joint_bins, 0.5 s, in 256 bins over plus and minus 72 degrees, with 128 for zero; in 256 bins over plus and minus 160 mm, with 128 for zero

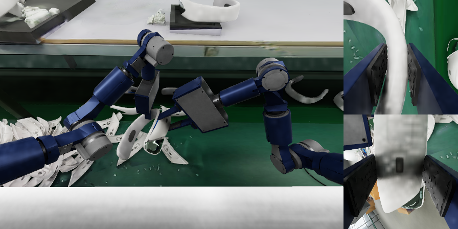R joints -54 88 67 -115 59 102 76, 401 15 282, 10 76 -64, -22 -61 -76, 47. L joints -141 -119 130 -64 -16 124 -133, 506 94 186, -4 9 -99, 98 -18 -6, 19. Torso joints 521. Base. Head 0 52. Camera 116 1 676, 62 0 -78, 0 -100 0

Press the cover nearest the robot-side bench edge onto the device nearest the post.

123 128 129 132 130 122 121 4 128 128 128 128 128 128 128 0 128 128 128 128 128 128
